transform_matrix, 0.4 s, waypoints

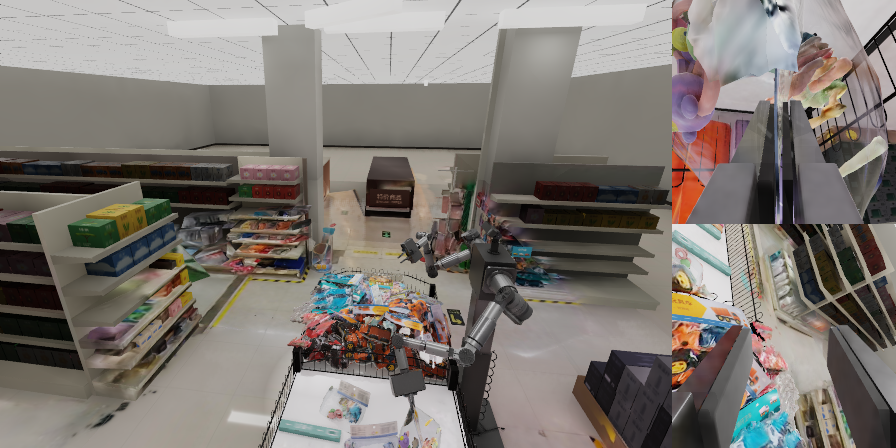R 540 -70 626, 64 71 -28, 56 -19 81, 28. L 488 777 291, -27 55 -79, -93 -35 8, 1. Camera 668 1935 1596, 14 -93 -34, -99 -15 0
right matrix: -0.525 0.556 0.644 0.540 0.675 -0.189 0.713 -0.070 0.519 0.809 -0.276 0.626; gripper: 0.028
left matrix: 0.227 -0.935 -0.274 0.488 -0.761 -0.346 0.548 0.777 -0.607 0.084 -0.790 0.291; gripper: 0.001

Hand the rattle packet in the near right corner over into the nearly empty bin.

right gripper: 0.027
left matrix: 0.176 -0.899 -0.402 0.439 -0.770 -0.380 0.512 0.798 -0.613 0.219 -0.759 0.256; gripper: 0.000
